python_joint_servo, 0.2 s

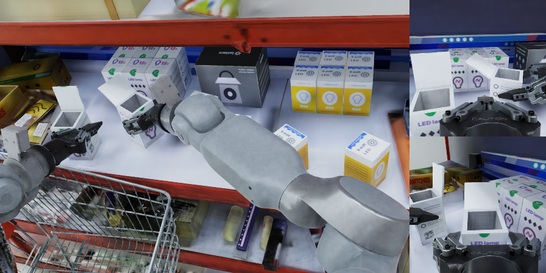R joints 0 84 -37 61 50 -22 -7, 687 243 79, 54 73 -41, 81 -59 0, 87. L joints 30 -18 20 -104 -74 2 -14, 622 311 103, 92 -22 -32, -24 -97 0, 0. Camera -4 -195 704, 67 27 -69, 20 -96 -19
right.servo_j([-0.008, 1.467, -0.645, 1.062, 0.872, -0.392, -0.121])
right.gripper.move(0.087)
left.servo_j([0.528, -0.312, 0.343, -1.807, -1.294, 0.032, -0.250])
left.gripper.move(0.000)

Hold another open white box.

right.servo_j([-0.020, 1.478, -0.648, 1.048, 0.869, -0.384, -0.109])
right.gripper.move(0.076)
left.servo_j([0.529, -0.310, 0.340, -1.805, -1.297, 0.029, -0.254])
